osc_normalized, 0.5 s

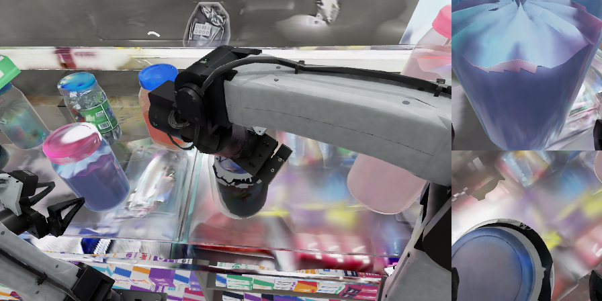R 252 -22 227, 59 -32 -74, -60 -79 -13, 97. L 197 406 111, 87 -35 -33, -37 -93 0, 98. Camera -82 -5 568, 68 9 -72, 8 -100 -4

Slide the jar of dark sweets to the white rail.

[-0.229, 0.255, -0.153, 0.019, 0.115, 0.125, -0.99, 0.000, 0.000, 0.000, 0.000, 0.000, 0.000, -1.00]
